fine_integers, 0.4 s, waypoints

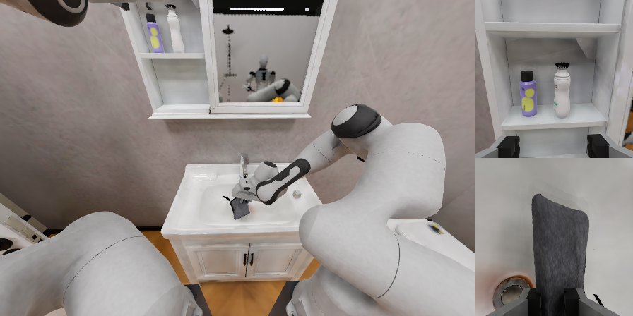R 449 -33 -53, -5 42 -90, -14 89 43, 16. L 461 281 745, 96 -5 -26, -5 -100 1, 55. Camera -98 25 612, 83 -3 -55, -3 -100 0
44857,-3326,-5324,2364,-30349,-6830,1636,46094,28085,74486,24607,-599,18918,5529

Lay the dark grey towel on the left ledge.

44630,6867,4754,710,-30576,-8210,0,46094,28085,74486,24594,-603,18916,5594
